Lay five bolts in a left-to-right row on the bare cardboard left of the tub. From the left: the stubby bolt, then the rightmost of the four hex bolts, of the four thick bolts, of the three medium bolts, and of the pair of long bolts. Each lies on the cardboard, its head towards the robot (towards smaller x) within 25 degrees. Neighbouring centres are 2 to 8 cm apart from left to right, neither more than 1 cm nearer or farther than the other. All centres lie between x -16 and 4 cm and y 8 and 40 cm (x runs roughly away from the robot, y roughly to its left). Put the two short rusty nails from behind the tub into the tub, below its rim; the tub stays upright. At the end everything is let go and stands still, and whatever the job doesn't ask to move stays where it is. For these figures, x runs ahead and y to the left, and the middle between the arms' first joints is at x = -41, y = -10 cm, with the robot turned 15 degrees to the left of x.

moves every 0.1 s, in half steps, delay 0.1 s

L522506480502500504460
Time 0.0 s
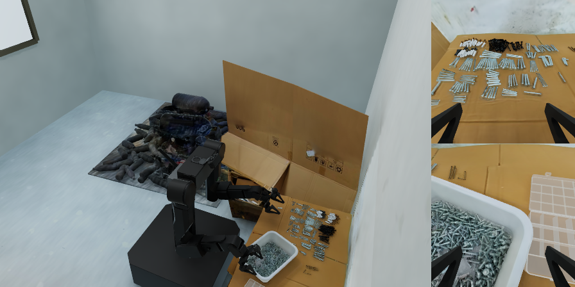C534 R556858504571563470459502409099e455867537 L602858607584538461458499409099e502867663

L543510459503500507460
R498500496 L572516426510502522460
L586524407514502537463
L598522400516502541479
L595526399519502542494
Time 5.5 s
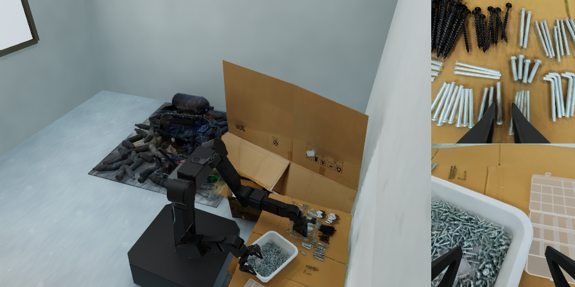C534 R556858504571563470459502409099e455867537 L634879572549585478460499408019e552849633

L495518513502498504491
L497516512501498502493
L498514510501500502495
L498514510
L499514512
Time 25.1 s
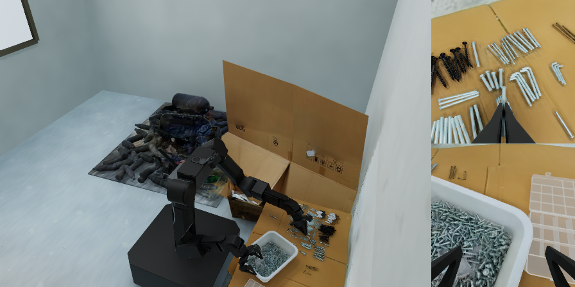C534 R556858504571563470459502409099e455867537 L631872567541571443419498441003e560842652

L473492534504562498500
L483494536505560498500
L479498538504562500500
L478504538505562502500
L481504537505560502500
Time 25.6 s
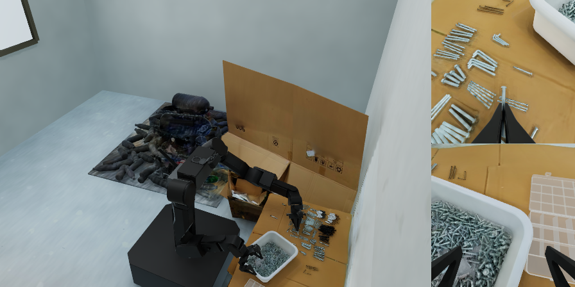C534 R556858504571563470459502409099e455867537 L619870573499571430400501503003e570828661

L482504539508558499500
L480498533506558499500
L470492522503562501500
L463490516504568500500
L459502520510572493500
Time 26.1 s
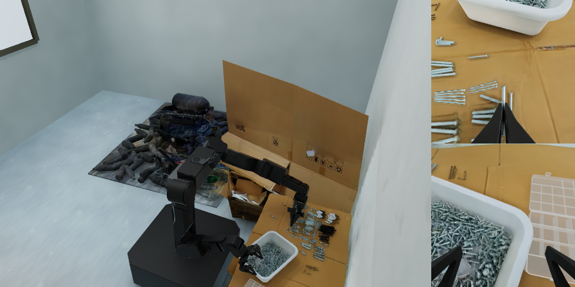C534 R556858504571563470459502409099e455867537 L612870583461572442418501557003e582806652

L452508525510574493500
L450506524507574497500
L451502522505574498500
L451498517503574497500
L451500517503572497500
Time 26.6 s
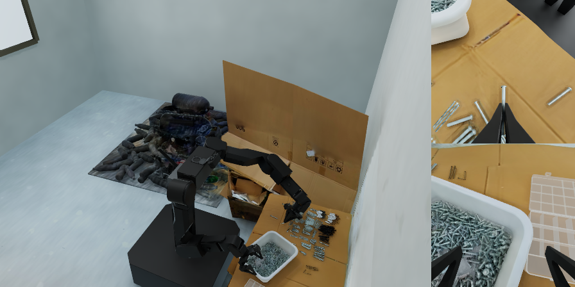C534 R556858504571563470459502409099e455867537 L603871591439576479468500595003e586790639

L449500518502572499500e500462470
L448500516500572500500e500462470
L447500523502572499500
L443506525500568500500
L440524527502552504500
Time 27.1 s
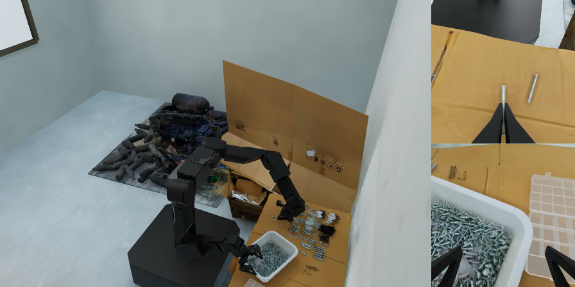C534 R556858504571563470459502409099e455867537 L594872598441579519530499595003e586783635

L441534526500538504500
L459538520499520503500
L468538516502506505500
L480528513
L488516507e500518509
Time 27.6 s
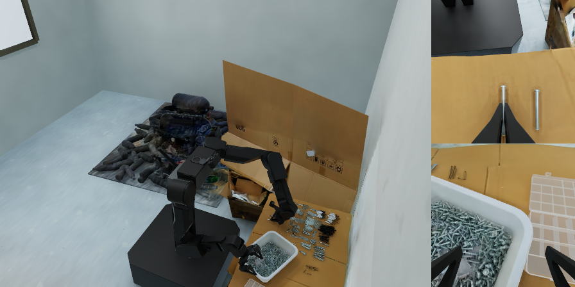C534 R556858504571563470459502409099e455867537 L586879602446578532550499586003e586784635

L494506501e500510509
L490504498
L491506504
L493504503
L493504503
L492504501
L492504501
L493504503
L493504503
L493504503
L493506503
L489504505
L487504506
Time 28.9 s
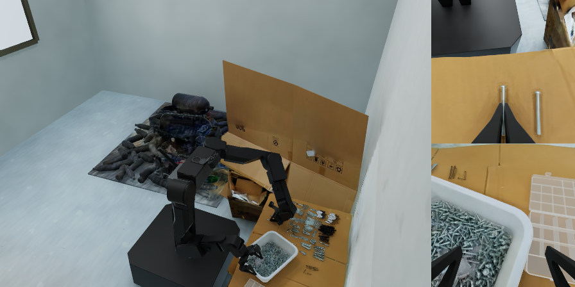C534 R556858504571563470459502409099e455867537 L586880602447578533551499586003e586786635

L489504505
L487504501
L489502500499500503524
L489502500497500503524
L496482495497490503515
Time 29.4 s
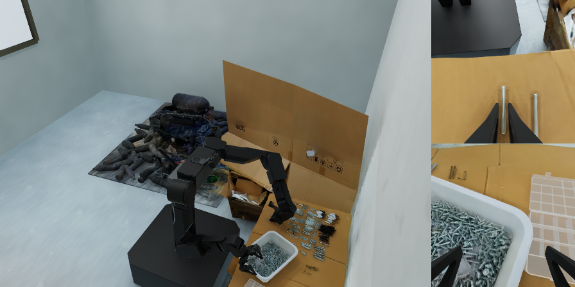C534 R556858504571563470459502409099e455867537 L586880603447578532550498586018e586786636

L502464490499480503500
L511462484497460499500
L518462477495440498500
L521474482495434498500
L519482483497432497500
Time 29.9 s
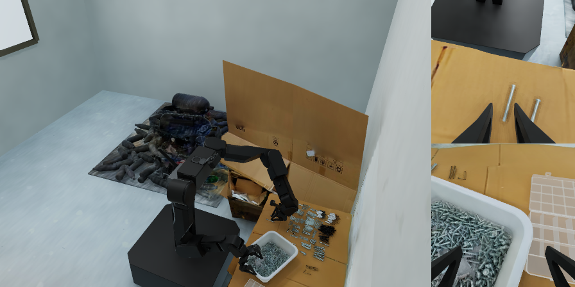C534 R556858504571563470459502409099e455867537 L587873600439578511516499599025e587785643

L516490482497432499500
L513496485496432502500
L515496485496430500500
L520494485494430501500
L520494480494430501500e469578579
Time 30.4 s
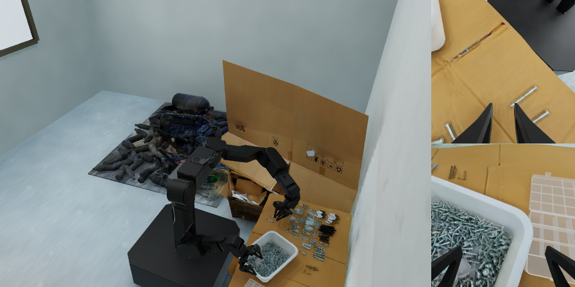C534 R556858504571563470459502409099e455867537 L592870595448581473453500588025e585792659

L522496481494430501500e465570574
L533502494501432497500
L528504499500428500500
L517510503504434498500
L497504493500438500500
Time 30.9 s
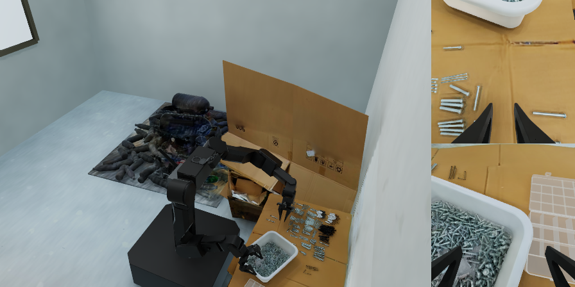C534 R556858504571563470459502409099e455867537 L602869590480581444407503537025e577806677

L491502484500440500500
L488494479498442501500
L491490475496442502500
L491492475496440502500
L494494472496440502500e474566481
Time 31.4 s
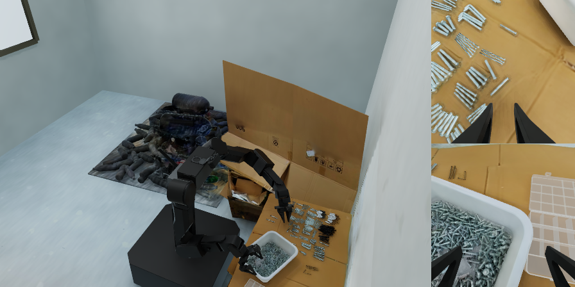C534 R556858504571563470459502409099e455867537 L608870590519582446404504472025e571814685

L492492458494442501500e479574457
L517492429490460502500
L544492417495480502500
L576492434498486501500
L580488447499494498500
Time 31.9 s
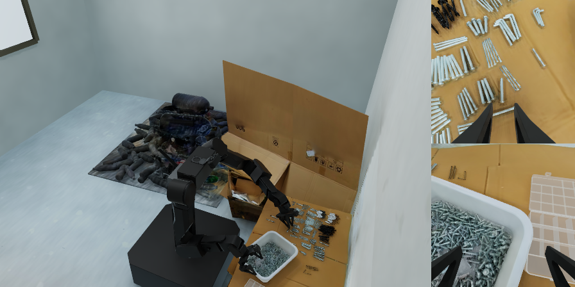C534 R556858504571563470459502409099e455867537 L614871579538582456422503438025e569825674

L540508478
L502524495501498506500
L481528502501500508500
L477532502503500507500
L480528500
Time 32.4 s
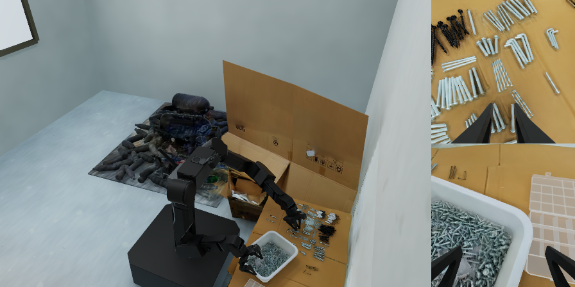C534 R556858504571563470459502409099e455867537 L622872575538582458424503436025e572824667

L482520499e488518499
L486514498e490516498
L488508492
L490500487
L493500488
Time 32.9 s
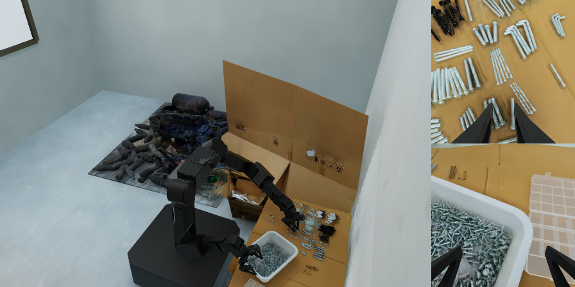C534 R556858504571563470459502409099e455867537 L620875577537583459424503435025e571826667

L493500488
L493500488
L493500488
L493500488
L494500492
L497502497
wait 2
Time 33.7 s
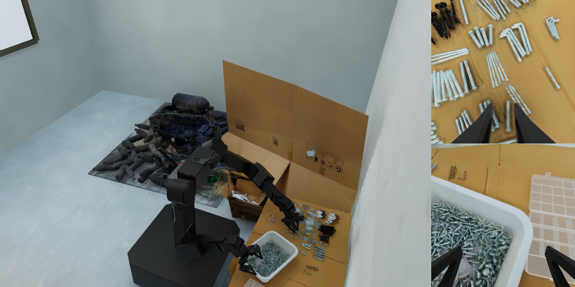C534 R556858504571563470459502409099e455867537 L619875575537583458423502436025e571827666

hold
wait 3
L496504502501500502494
L493508503501500502494
L491512504501500502490
L491514504501502502494
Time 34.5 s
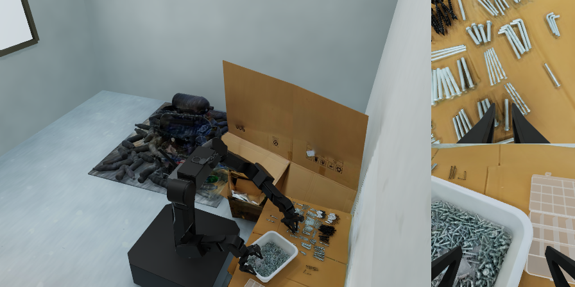C534 R556858504571563470459502409099e455867537 L618876576536584459423501436018e570827666

L491514504501502502500
L490514507502500504500
L490516507
L492514506
L491514509502500504500
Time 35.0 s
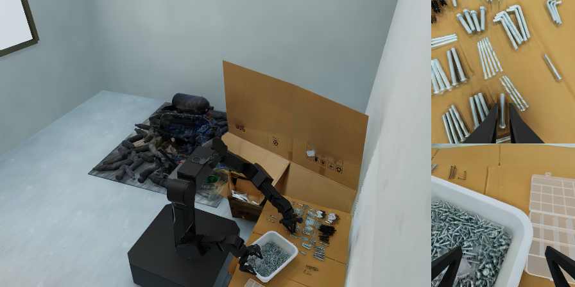C534 R556858504571563470459502409099e455867537 L616879576534585459423500436013e569828667

L491516509
L490516507502500504495
L491516509502500504495
L492514508503500501495
L493514510503500503495
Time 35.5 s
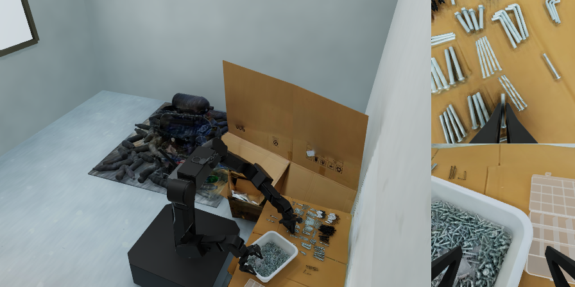C534 R556858504571563470459502409099e455867537 L616880576534585459423499436005e569829667

L493514510
L493514510
L493514510
L502504505502500499504
L509492500
L509492500
L510492502
L509494500
L509494500
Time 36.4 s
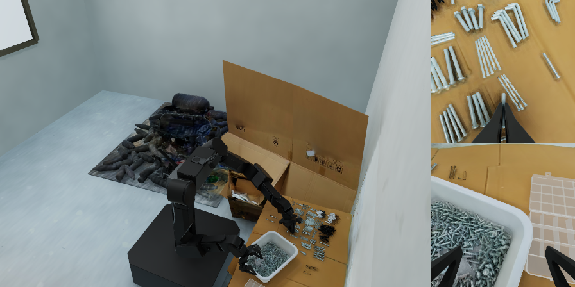C534 R556858504571563470459502409099e455867537 L616880576533585459423499436003e569828668

L509494500
L510494502
L509494500
L507496501
L507496501
L508496503
L508496503
L505496502
L505496502
L505496502
L504496500
L504496500
L504496500
L503470507
L502446514
L484440553496496495500
L473444588494492492500
L455468616496492495500
L442490617497492499500
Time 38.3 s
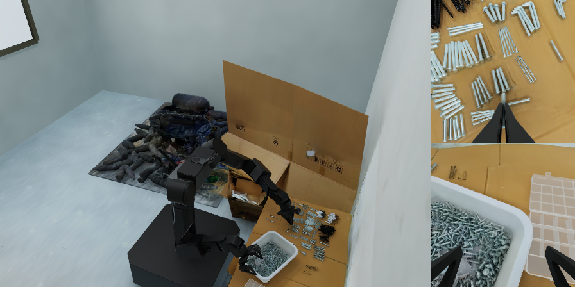C534 R556858504571563470459502409099e455867537 L613872590536585462427501432003e567825679

L445494607496492500500e437496604
L453492602497492497500e434490597
L465512579496492495500
L473526558496496495500
L485526531
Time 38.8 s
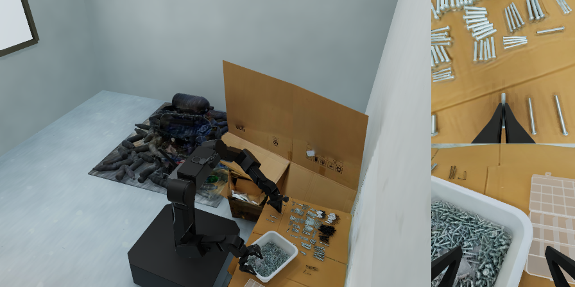C534 R556858504571563470459502409099e455867537 L602877616539585465433500426003e553824702

L492522517
L503504503
L502502504
L503496501
L503496501
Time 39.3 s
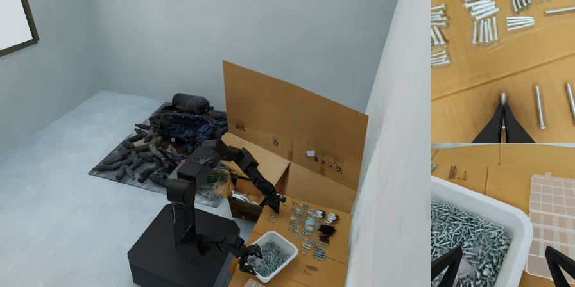C534 R556858504571563470459502409099e455867537 L600881618539585464433499426003e550824704

L503496501
L503496501
L503496501
L503496501
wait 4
L498498501500500500524
L498498501500500500524
L505476496502500499515
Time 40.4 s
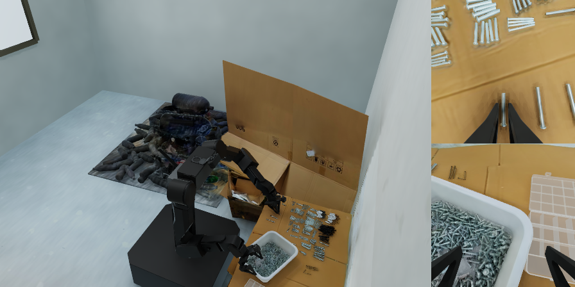C534 R556858504571563470459502409099e455867537 L600881618539585464433499426018e551824704

L509452490
L535428456
L559414426495504493500
L575440397495506493500
L574476391498504496500
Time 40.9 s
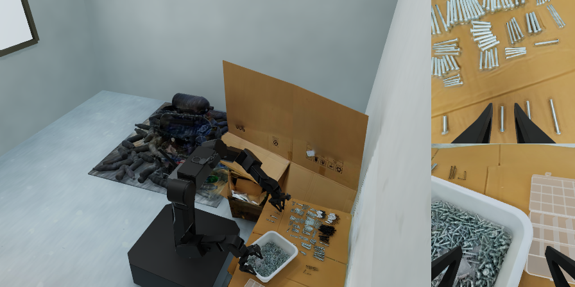C534 R556858504571563470459502409099e455867537 L605871614539586465433500426025e555823701

L574500395500502500500
L575500397501504497500e547516389
L581498401e546508386
L579498397498500501500
L583494400501500497500
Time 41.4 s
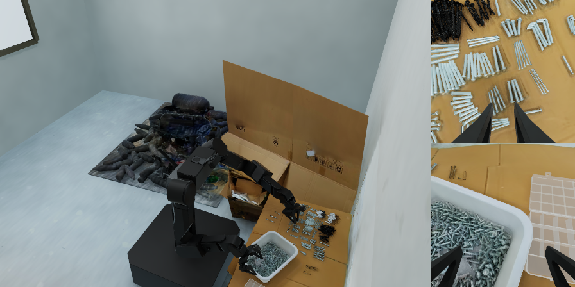C534 R556858504571563470459502409099e455867537 L623868585538584462429501430025e569826672

L584498402504500498500
L574502404
L572500411
L563500429
L554500443
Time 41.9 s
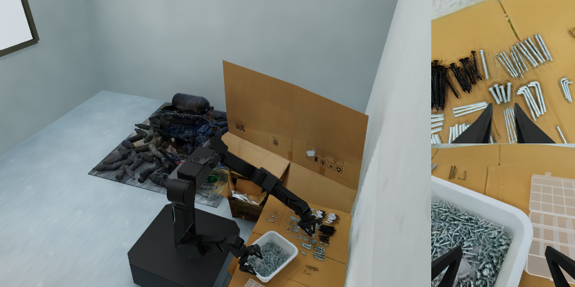C534 R556858504571563470459502409099e455867537 L641868561539584461427502431025e577819645

L524514476505498502500
L503526501506498504500
L491528509
L485534506504500505500
L485530506
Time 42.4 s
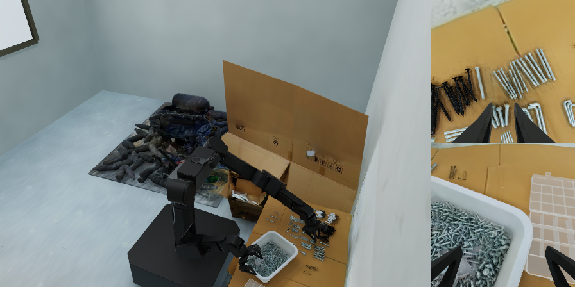C534 R556858504571563470459502409099e455867537 L644871556537585463428501431025e578815634

L491518504e493516499
L492512501501500502500
L489510496
L493502494
L495500493
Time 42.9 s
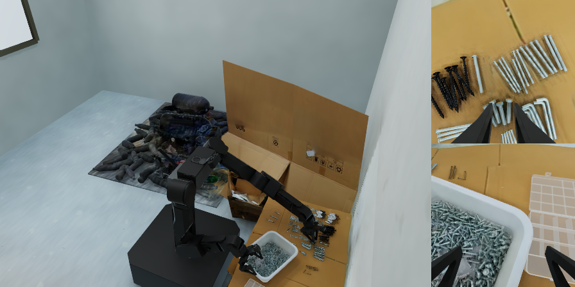C534 R556858504571563470459502409099e455867537 L643876558537586465428502430025e577818634

L497498493
L497498493
L497498493
L497496493
L497496493
L497498493
L498498495
L497498493
L497496493
L497496493
L497496493
L493498490501504502500
L491498489499506503500
L494494487
L499494492
L499494492
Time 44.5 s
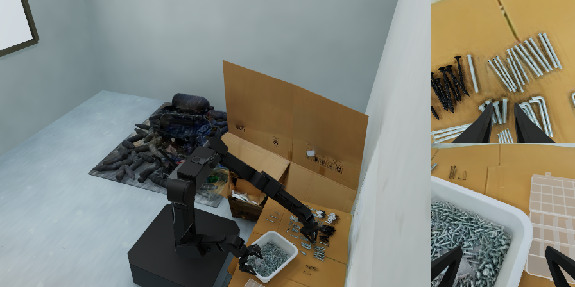C534 R556858504571563470459502409099e455867537 L642876558535586464427501432025e577818634

L499494494
L499494492
L499494494
L499494492
L499494494
L499496494
L499494494
L499496494
L499494494
L499496494
L498500495500502500494
L494504496501502502494
L492510497501500502489
L491514500501500502490
L487520499502500504494
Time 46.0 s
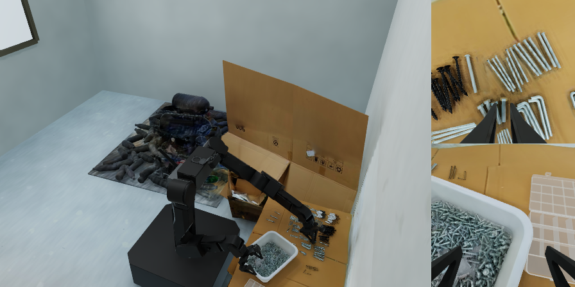C534 R556858504571563470459502409099e455867537 L641877557534587463426500432013e577818634

L487520499
L488516499
L487516499502502504500
L489514500
L487516499
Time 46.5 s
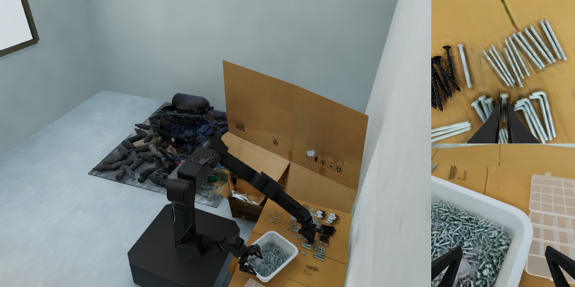C534 R556858504571563470459502409099e455867537 L640880558533587464427500432008e576820635

L487516499502500504495
L487516501502500504495
L487516499
L487516499
L487518499
L494506496501502502504
L499494494500502500500
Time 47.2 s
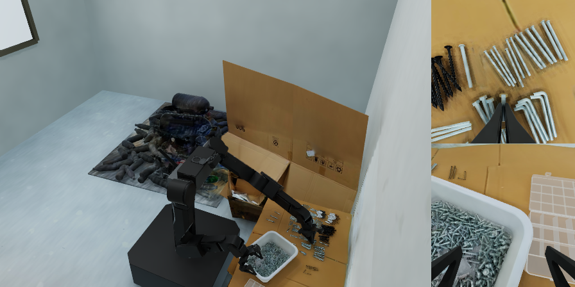C534 R556858504571563470459502409099e455867537 L640880559533587464427500432004e576820635

L499492494
L501494493
L502494495
L499494494
L499496494
L499494494
L501494493
L501494493
L499494494
L499496494
L501494493
L501494493
L499494494
L496470502
L494442507
L479440546
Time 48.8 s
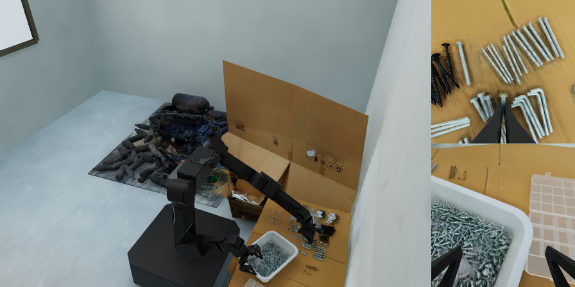C534 R556858504571563470459502409099e455867537 L639878559531588465427499432004e576820638

L463458590
L453486602499530498500
L451492578499558498500
L474484560500562496500
L484488548500564496500
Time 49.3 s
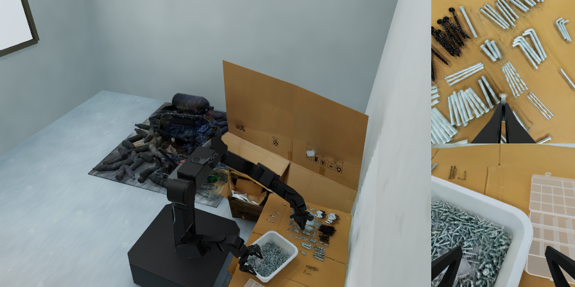C534 R556858504571563470459502409099e455867537 L628873578520588457411498455004e575821662

L495490544501564497500
L506490552504560498500e524450496
L508494558505556498500e525450482
L505496550502556499500
L504496549505560498500
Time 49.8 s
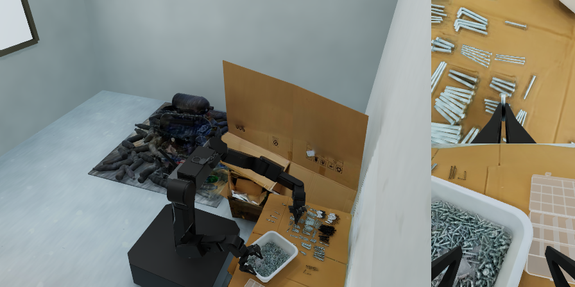C534 R556858504571563470459502409099e455867537 L621872589490587452402500519004e579810664

L500490535502560499500
L490482522498562501500
L483482527502568499500
L482492539508574492500
L477498541508572494500
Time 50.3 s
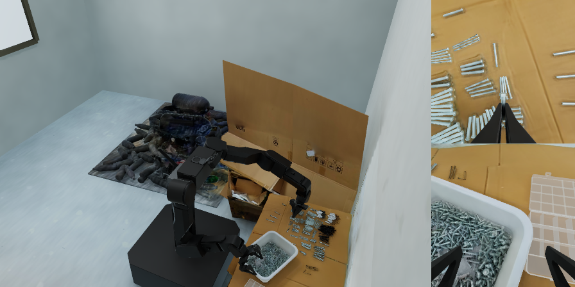C534 R556858504571563470459502409099e455867537 L619872601466587464429501570004e586792654

L477498541507572497500
L479496542505572498500
L484492542505570496500
L483492545503568497500
L482492549502568499500
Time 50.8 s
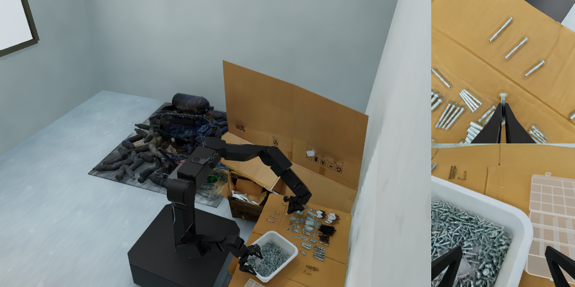C534 R556858504571563470459502409099e455867537 L613872610453588493487501599004e587783649

L485494550502568499500
L482500549502566499500
L481502550501562497500
L479518551502548499500e497506543
L480530548502534499500e495522544
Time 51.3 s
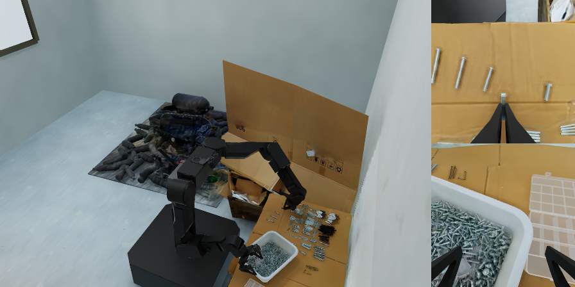C534 R556858504571563470459502409099e455867537 L609874621457588519542500591004e587779652

L476540526497514503500
L482538519
L494518507
L502506504
hold
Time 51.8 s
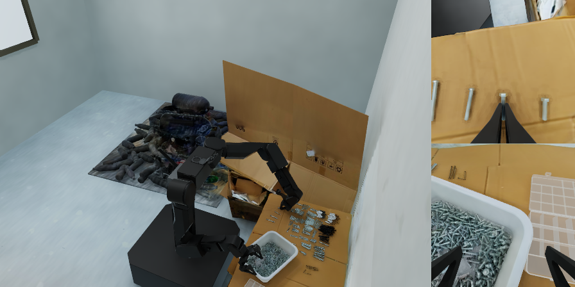C534 R556858504571563470459502409099e455867537 L606880628460588526555500584004e586784658

hold
L503502503
L503500503
L502500504
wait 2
R521484502500500500460 L500500500500500500514
R539468505501500502460 L500500500500500500513
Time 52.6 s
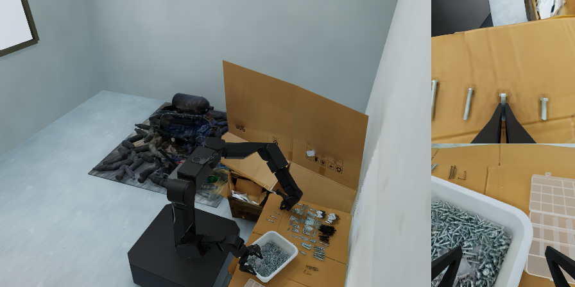C534 R555858504571564470459502409092e458867536 L606880628461588526555500583006e586783658

R588460505502496505460 L500476500500500500509
R625470515506490513460 L499456498
R641490517509488520473 L496426476499486498500
R639502517509486526490 L492406453497474499500e498448516
R634512517509486531500 L485414432496476500500e498456501
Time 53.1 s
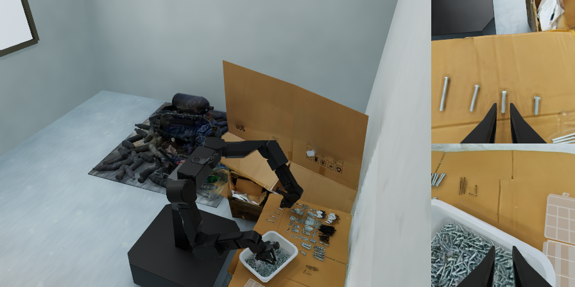C534 R578852505564573476463502407020e482860530 L606872626459588525548497588015e586779659

R636510516508488529500 L483432427493476499500
R634516517509488531500e627406466 L483450437496488500500
R631526519508486534500e623390467 L483456437496496500500
R609560509504488529500 L490470457
R589592509505492526500 L497482477e501476482
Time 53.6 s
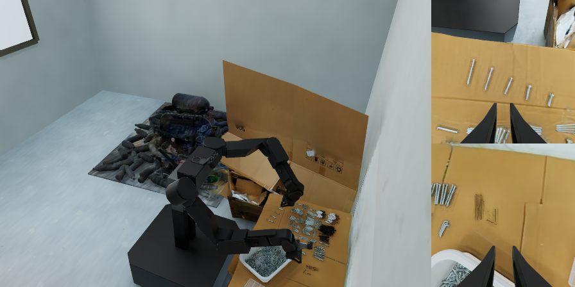C534 R611853507549586486473500404020e512841522 L602860614456588516532498595015e586773657

R547612512505496522500 L498490490e501480487
R519612509505498517500 L505488496
R506580504503498512500 L503490492
R506546504501498508500 L503490492
R511512506 L502490490
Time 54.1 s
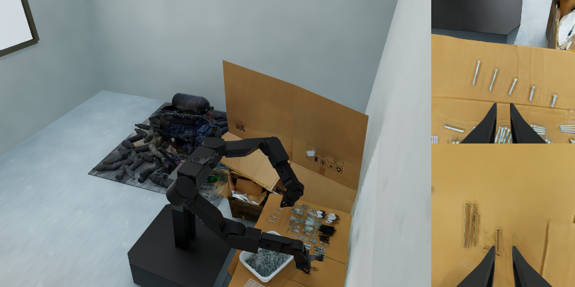C534 R621874507540591489475499403020e523829522 L601860613455588515531499595015e586771656

R509500509 L503490492
R506496508 L503490492
R506494508 L503490492
R506494508 L502490490
R506494508 L503490492
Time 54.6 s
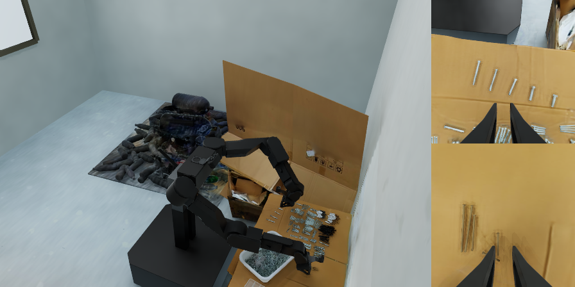C534 R621876507539591489476499403020e524827522 L602860613455588515531499595015e586771656

R506494508 L501492493
R506492508 L500494496
R506494508 L500494496
R508492508 L500494496
R507492506 L500494496
R507494506 L500496496
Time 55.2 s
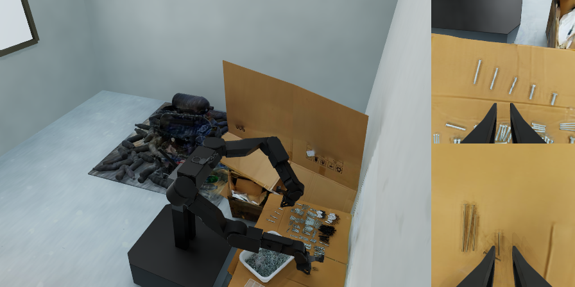C534 R621876507539591489476499403020e525827522 L602859613456588515532499595015e586771656

R504494505 L498498496
R504494505
R505494507
R505494507
R504494505
R505494507
R504494505
R504494505
R509502509
R513510514
R511514515
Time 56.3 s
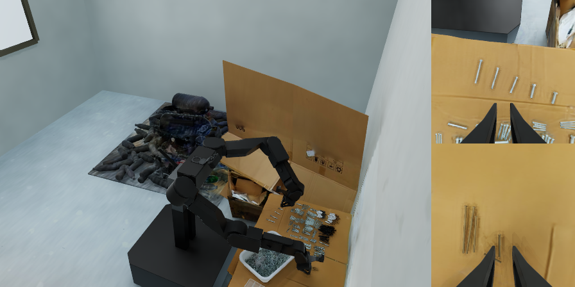C534 R622876508540591489476499403020e525826522 L602858612456588515532500595015e586770655

R507516512
R505516502
R503516501
R500514504
R499512507
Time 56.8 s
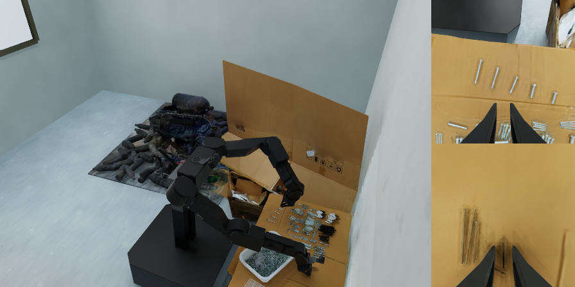C534 R624880509540591489476499403020e527823523 L602858612456588515532500595015e586770655

R496512506
R491516504
R491516504501500502495
R495510504500500500495
R493512503500500500491
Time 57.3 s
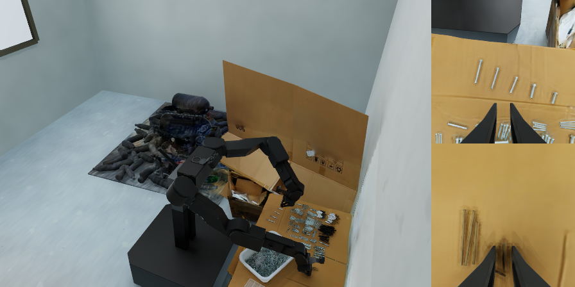C534 R624880509540591489476499403017e528823523 L602858612456588515532500595015e586770655

R493512505501500502493
R495512502501500502495e497502497
R495512502501500502495
R493510499
R492510497
